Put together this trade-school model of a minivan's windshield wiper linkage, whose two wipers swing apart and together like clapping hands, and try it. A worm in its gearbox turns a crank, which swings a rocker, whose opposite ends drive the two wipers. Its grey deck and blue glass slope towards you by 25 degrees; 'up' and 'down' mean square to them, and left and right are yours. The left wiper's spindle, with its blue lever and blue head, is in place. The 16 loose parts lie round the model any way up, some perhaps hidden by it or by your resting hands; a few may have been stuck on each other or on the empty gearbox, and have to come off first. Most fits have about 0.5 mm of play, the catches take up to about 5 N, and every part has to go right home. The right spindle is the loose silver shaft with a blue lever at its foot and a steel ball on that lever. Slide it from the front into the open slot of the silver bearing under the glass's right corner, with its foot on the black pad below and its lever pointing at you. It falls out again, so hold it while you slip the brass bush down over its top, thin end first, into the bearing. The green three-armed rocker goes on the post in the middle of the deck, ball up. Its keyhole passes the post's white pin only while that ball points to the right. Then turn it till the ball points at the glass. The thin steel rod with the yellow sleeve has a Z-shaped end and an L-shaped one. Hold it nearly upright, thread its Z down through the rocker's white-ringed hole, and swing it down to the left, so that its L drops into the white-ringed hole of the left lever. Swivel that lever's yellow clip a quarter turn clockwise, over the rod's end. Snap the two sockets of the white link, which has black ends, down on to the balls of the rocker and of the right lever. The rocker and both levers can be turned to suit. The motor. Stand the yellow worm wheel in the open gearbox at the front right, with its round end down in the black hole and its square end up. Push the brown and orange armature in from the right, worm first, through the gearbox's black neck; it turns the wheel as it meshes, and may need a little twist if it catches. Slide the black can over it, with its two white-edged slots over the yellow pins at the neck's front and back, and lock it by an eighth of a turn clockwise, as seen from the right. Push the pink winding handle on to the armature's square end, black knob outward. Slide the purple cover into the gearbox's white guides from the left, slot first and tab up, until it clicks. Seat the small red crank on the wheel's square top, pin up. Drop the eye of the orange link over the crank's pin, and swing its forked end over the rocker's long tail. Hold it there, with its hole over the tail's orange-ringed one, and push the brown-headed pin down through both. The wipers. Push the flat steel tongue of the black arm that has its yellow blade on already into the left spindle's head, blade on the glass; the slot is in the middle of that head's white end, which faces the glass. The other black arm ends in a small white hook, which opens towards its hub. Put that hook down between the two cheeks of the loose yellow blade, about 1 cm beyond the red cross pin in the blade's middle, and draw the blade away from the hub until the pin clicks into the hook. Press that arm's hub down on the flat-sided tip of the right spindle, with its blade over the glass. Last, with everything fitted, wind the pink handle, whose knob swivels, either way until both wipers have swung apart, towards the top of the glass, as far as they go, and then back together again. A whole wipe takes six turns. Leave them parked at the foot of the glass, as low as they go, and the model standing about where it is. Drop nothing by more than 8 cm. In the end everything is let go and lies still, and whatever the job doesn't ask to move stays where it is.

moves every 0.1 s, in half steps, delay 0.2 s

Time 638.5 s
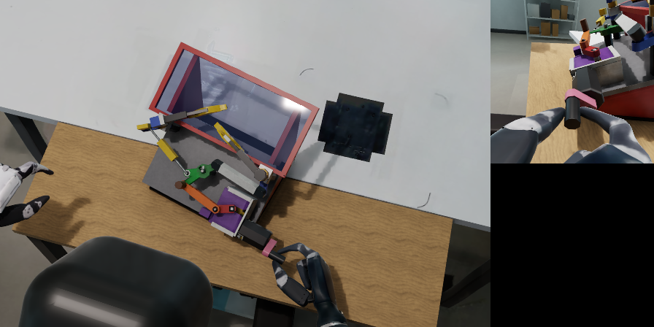C566 R514807341417527549548490587014e509819250 L413775363564569535518443580038e354794279

R499492504
R501494502
R501496502
hold
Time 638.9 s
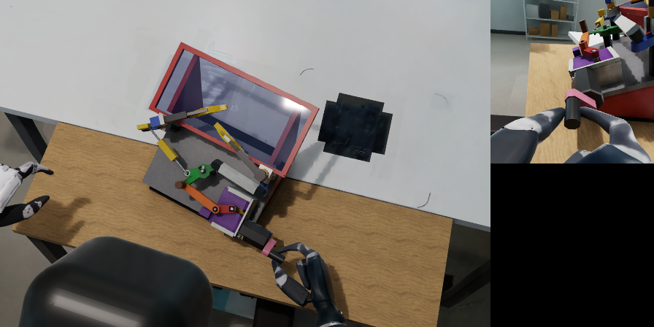C566 R514807341417526550549490587014e508819250 L413775363564569535518443580038e354794279

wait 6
R499504496
R498510494
R497514492
R495518491
R497520492
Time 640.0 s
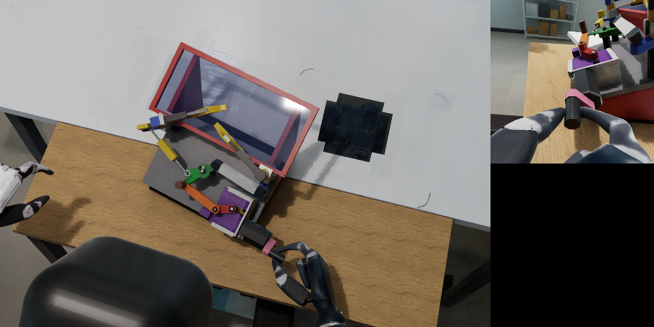C566 R514807341418527550549487586014e508819250 L413775363564569535518443580038e354794279

R497520492
R498518494
R499516496e510500486
R499514498e514502487
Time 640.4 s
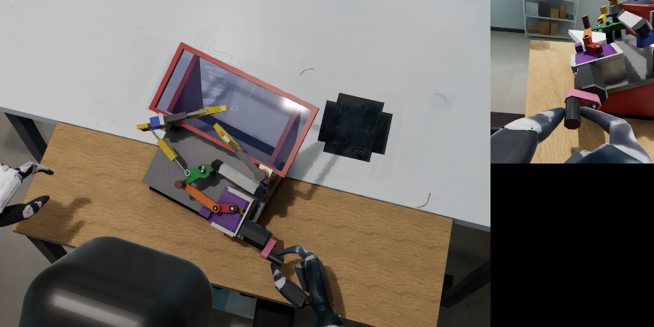C566 R513809340418527550549488587014e507819248 L413775363564569535518443580038e354794279

R501518496
R501516497
R502514499
R500512500
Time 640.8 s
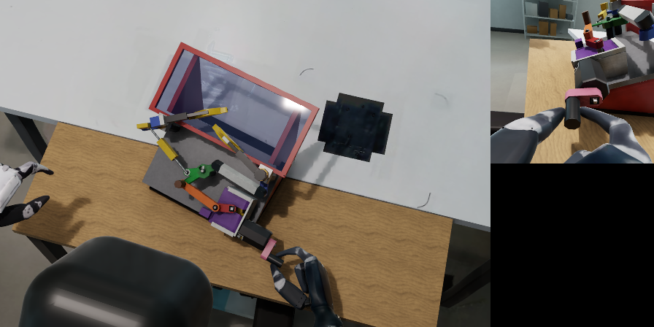C566 R513812341418526550549488586014e508819247 L413775363564569535518443580038e354794279

R500512500
R503512501
R503514503e518502496
R504514505e522502497
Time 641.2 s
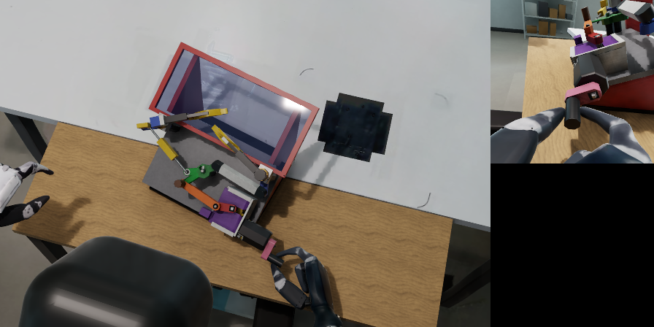C566 R514813341418526551549488586014e509819246 L413775363564569535518443580038e354794279

R506514504
R509514508
R508512510
R508510512
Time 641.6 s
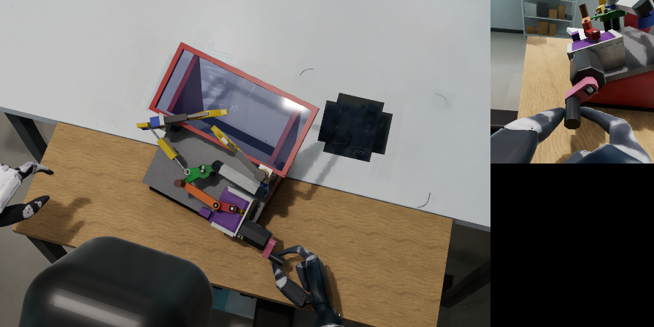C566 R514815343418526551549488586014e511819246 L413775363564569535518443580038e354794279

R509508514
R510504516
R510500516
R510496516
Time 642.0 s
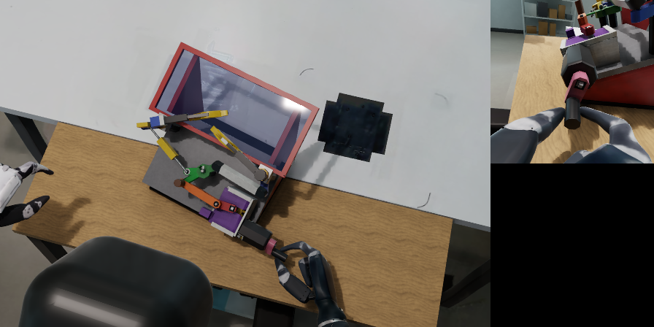C566 R516816345418526550549489586014e513820249 L413775363564569535518443580038e354794279

R510492516
R508494512
R506492511
R508490510
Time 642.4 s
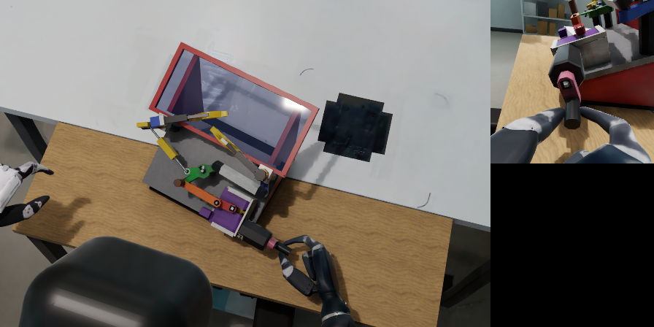C566 R518815348418526550549488586014e515820251 L413775363564569535518443580038e354794279

R505486509
R504486507
R504492505
R501496502
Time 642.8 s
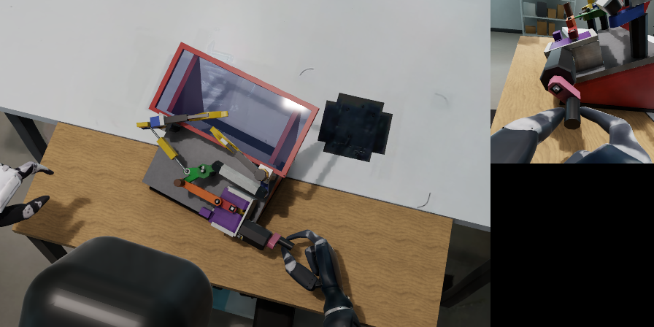C566 R519813350418526550549488586014e516819254 L413775363564569535518443580038e354794279

hold
hold
hold
R499500498498498501524
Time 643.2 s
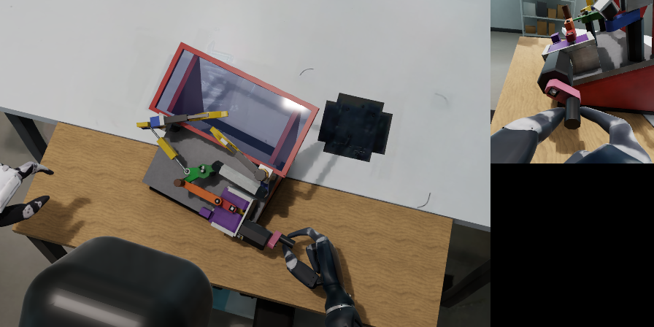C566 R519812350418526550549488586014e517819254 L413775363564569535518443580038e354794279

R499500498498498501524
R500500500500500500515
hold
R507494496
R514488491
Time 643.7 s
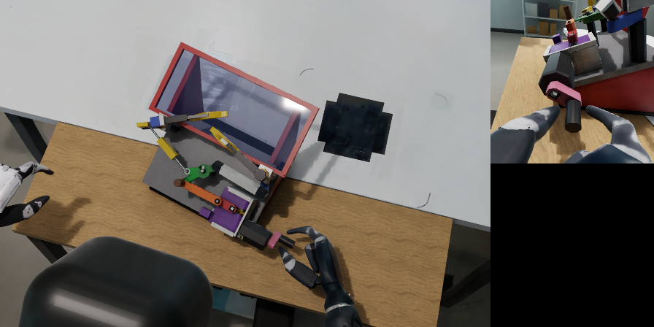C566 R518812350417526549548489587027e517819255 L413775363564569535518443580038e354794279

R522478484
R527474480
R519484487e506500504
R509496495e498500507
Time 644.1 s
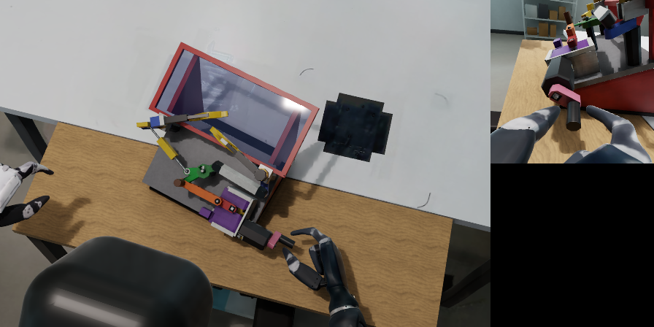C566 R521809348417526550548489587027e518819254 L413775363564569535518443580038e354794279

hold
R496498501
hold
hold
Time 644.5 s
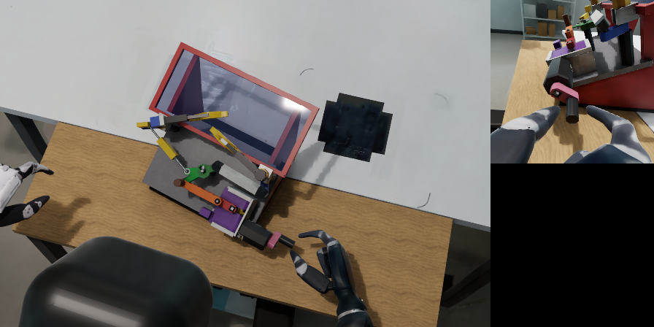C566 R524808347418526550549489586027e519819254 L413775363564569535518443580038e354794279

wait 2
R515484489501500496510
R532468476502500493510
R548460467506506479506
R553462463510508467500
R554462460510508463500e533498480
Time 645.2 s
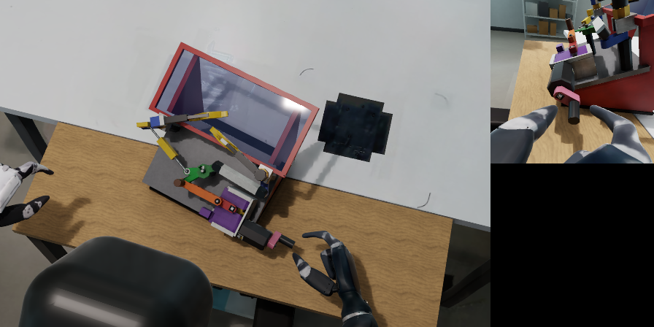C566 R527802344419530551549484586034e522819253 L413775363564569535518443580038e354794279

R557466457509510463500e535496478
R549460458509508463500
R549462458509508463500
R555462458508510461500
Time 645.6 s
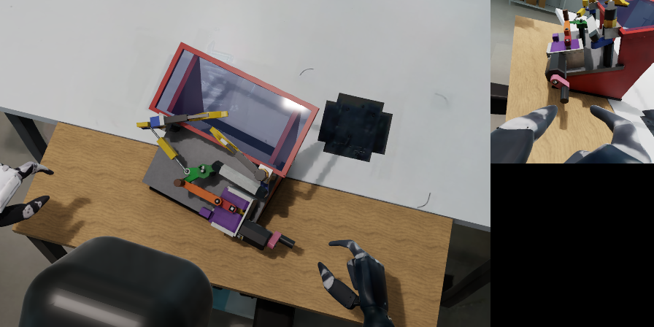C566 R537794337431543558548467581034e529818249 L413775363564569535518443580038e354794279

R553464457508508461500
R555462456510508461500
R555462458509508463500
R551462457509508463500
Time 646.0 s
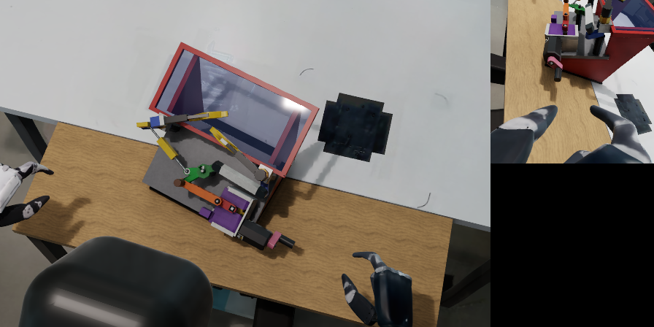C566 R546787330446553565544452576034e537817244 L413775363564569535518443580038e354794279

R551460457508508461500
R549462458509508463500
R550462460509508463500
R529480473503504478500
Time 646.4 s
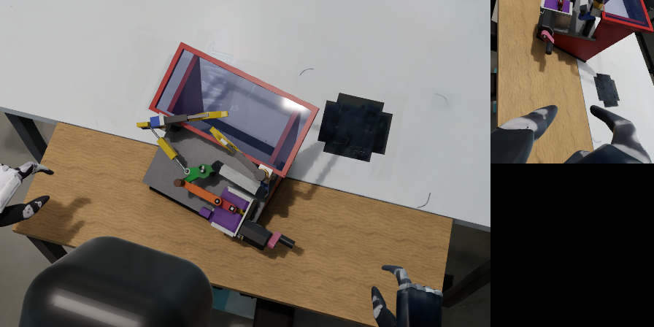C566 R557778322464559572535436569034e545813238 L413775363564569535518443580038e354794279

R509496489499500492500
hold
hold
hold
